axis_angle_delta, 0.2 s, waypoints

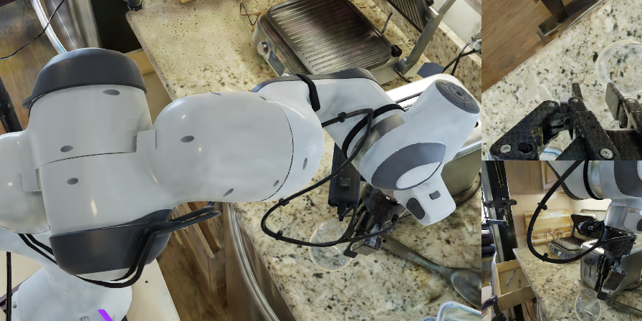R 429 -170 153, -30 2 -95, 57 81 -16, 31. Camera 47 -547 1052, 25 55 -80, 91 -42 0

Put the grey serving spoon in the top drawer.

position: 4.6 -1.3 -0.7; rotation: 0.44 -0.56 -0.70 10.7
